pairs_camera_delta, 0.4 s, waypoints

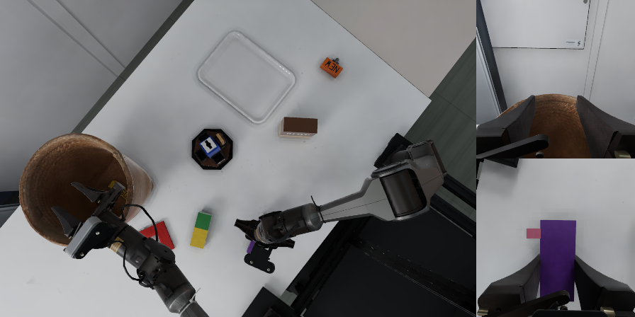R 64 224 887, -7 32 95, -93 -36 5, 42. L -343 79 621, -81 -59 4, 59 -80 7, 59. Camera 938, 0 -7 -100

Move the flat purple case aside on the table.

R: position x=-7 y=+8 z=+6 rotation rx=-2.1 ry=-2.6 rz=+0.0 grip=-42 | L: grip=+1
